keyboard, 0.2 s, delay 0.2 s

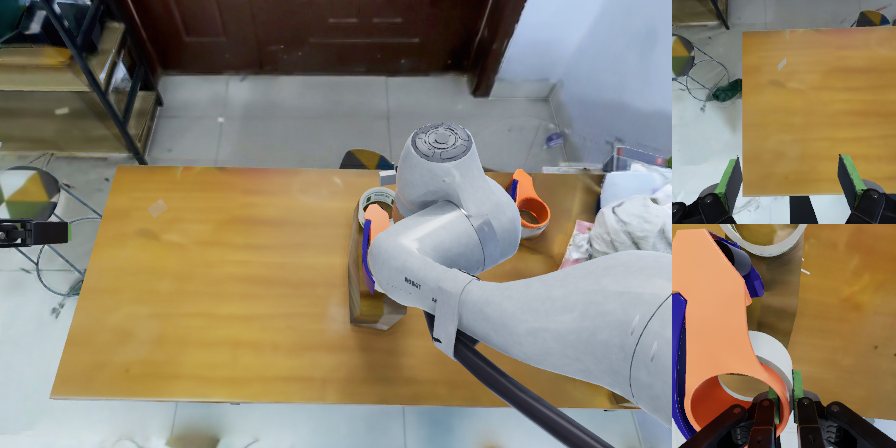R 132 758 327, 3 100 0, 98 -3 18, 14. L -411 556 286, 1 87 49, 100 -1 -2, 88. Camera 954, 0 88 47, 100 0 0

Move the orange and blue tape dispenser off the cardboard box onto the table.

R> d18 f9 w6 x13
